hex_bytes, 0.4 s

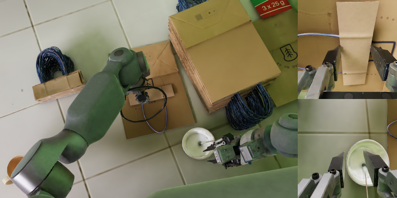R 178 1073 118, -54 84 -6, -36 -16 92, 29. L -11 1179 337, 18 98 1, -23 3 97, 43. Camera 1201, 0 96 26, 100 0 0

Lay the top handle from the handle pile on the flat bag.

850821781800800800B357FA8087FA7EE80280AAE1
